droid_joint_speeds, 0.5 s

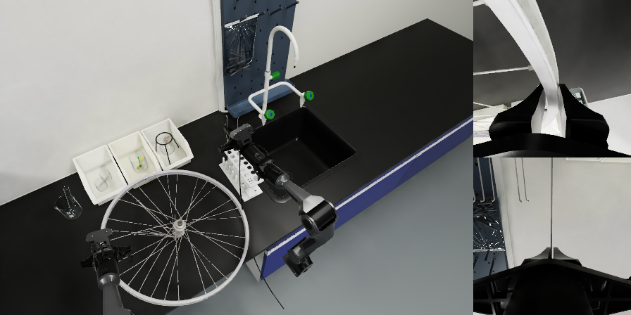R joints 3 84 -66 -1 -12 1, 465 -285 363, 100 5 2, -5 100 -1, 3. L joints -5 87 -58 15 35 -6, 377 304 133, 61 7 -79, 13 97 19, 14. Camera -236 142 1235, 51 -34 -79, -56 -83 0

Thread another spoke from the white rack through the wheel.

[0.30, -0.06, 0.04, 0.06, 0.03, -0.03, 1.00, 0.00, 0.00, 0.00, 0.00, 0.00, 0.00, 0.89]
